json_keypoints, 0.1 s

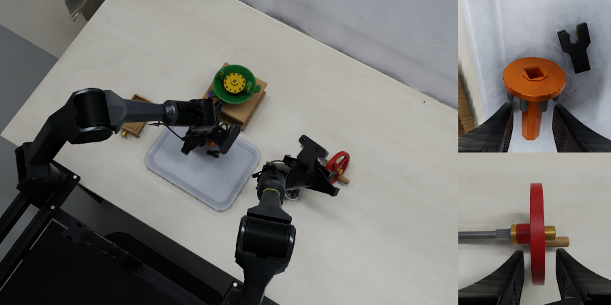R 393 -292 75, 57 -42 -70, -20 -90 38, 26. L 329 42 25, 11 14 -98, -99 5 -10, 34. Camera -31 -272 1307, 26 17 -95, 54 -84 0
{"right": {"points": [324.3, -241.7, 159.2, 397.7, -271.5, 66.1, 388.6, -313.2, 83.8]}, "left": {"points": [316.2, 24.6, 142.8, 302.8, 42.8, 21.9, 356.1, 40.3, 27.5]}}

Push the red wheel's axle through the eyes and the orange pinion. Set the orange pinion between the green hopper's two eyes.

{"right": {"points": [325.9, -243.3, 154.5, 398.2, -272.5, 60.4, 389.2, -314.3, 77.8]}, "left": {"points": [318.5, 27.7, 141.0, 304.8, 45.9, 20.2, 357.9, 43.8, 25.6]}}
